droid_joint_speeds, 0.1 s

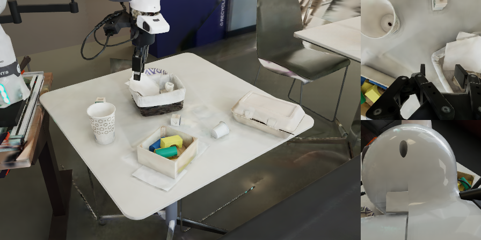R joints -2 8 -18 -127 2 127 -6, 471 -171 181, -14 4 -99, 28 96 0, 53. Camera 428 -1177 684, 15 81 -57, 99 -17 1

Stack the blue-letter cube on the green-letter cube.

[-0.06, 0.41, 0.02, 0.61, 0.10, -0.30, -0.02, 0.41]
